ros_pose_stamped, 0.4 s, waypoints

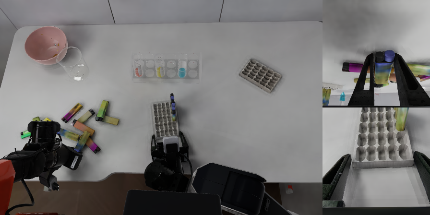R 277 10 14, 92 14 -36, 14 -99 -1, 77. L 227 296 13, 35 -18 -92, 46 89 0, 22. Camera 8 -15 868, 40 5 -92, 3 -100 -4
right_pose: {position: {x: 0.2769, y: 0.0096, z: 0.0145}, orientation: {x: -0.823, y: -0.055, z: -0.564, w: 0.046}}
right_gripper: {position: 0.0775}
left_pose: {position: {x: 0.2266, y: 0.2958, z: 0.0130}, orientation: {x: 0.233, y: 0.952, z: -0.049, w: 0.195}}
left_gripper: {position: 0.0219}

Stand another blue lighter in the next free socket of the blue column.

right_pose: {position: {x: 0.2762, y: 0.0086, z: 0.0126}, orientation: {x: -0.822, y: -0.056, z: -0.564, w: 0.044}}
right_gripper: {position: 0.0660}
left_pose: {position: {x: 0.2264, y: 0.2958, z: 0.0531}, orientation: {x: 0.230, y: 0.951, z: -0.047, w: 0.199}}
left_gripper: {position: 0.0000}
